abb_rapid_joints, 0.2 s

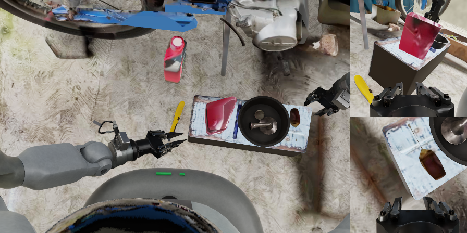R joints 11 44 -98 47 -23 44 -18, 448 -441 91, -7 18 -98, 55 83 11, 44. L joints 32 -51 67 -72 -59 -25 12, 323 -19 87, 35 -84 -42, -81 -49 31, 25. Camera 115 -12 1264, 23 2 -97, 7 -100 0
T_ROB_R: MoveAbsJ [10.9,44.3,-97.8,47.3,-22.6,44.2,-17.9], vmax, fine, tool0;
T_ROB_R: g_MoveTo 44.5;
T_ROB_L: MoveAbsJ [32.3,-50.8,66.9,-72.1,-59.4,-24.6,12.4], vmax, fine, tool0;
T_ROB_L: g_MoveTo 24.7;

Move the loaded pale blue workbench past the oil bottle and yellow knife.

T_ROB_R: MoveAbsJ [10.5,43.4,-95.8,47.8,-23.3,44.0,-18.2], vmax, fine, tool0;
T_ROB_R: g_MoveTo 45.1;
T_ROB_L: g_MoveTo 25.0;
